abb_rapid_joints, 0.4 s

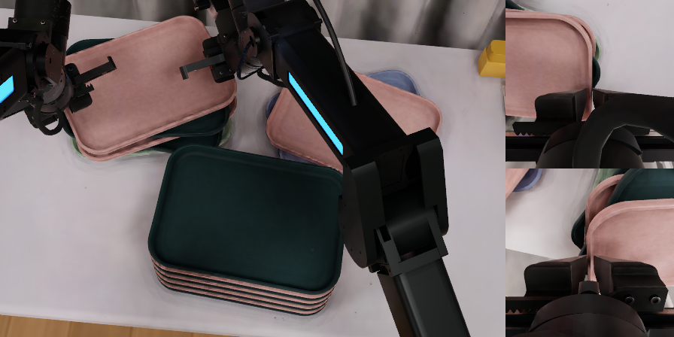R joints 22 157 139 -41 -6 0, 576 24 78, 42 31 -85, -45 89 10, 6. L joints -4 127 89 -31 -5 -30, 495 242 79, 35 7 -93, -45 89 -10, 6. Camera 0 1 898, 44 -2 -90, 1 -100 3
T_ROB_R: MoveAbsJ [22.3,156.5,138.8,-41.4,-6.3,-0.2], vmax, fine, tool0;
T_ROB_R: g_MoveTo 6.0;
T_ROB_L: MoveAbsJ [-3.6,127.1,89.2,-31.0,-5.4,-29.6], vmax, fine, tool0;
T_ROB_L: g_MoveTo 6.3;

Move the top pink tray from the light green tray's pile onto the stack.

T_ROB_R: MoveAbsJ [22.3,154.1,139.1,-44.1,-6.1,0.2], vmax, fine, tool0;
T_ROB_R: g_MoveTo 0.0;
T_ROB_L: MoveAbsJ [-3.7,124.6,90.8,-35.2,-5.3,-29.5], vmax, fine, tool0;
T_ROB_L: g_MoveTo 0.0;
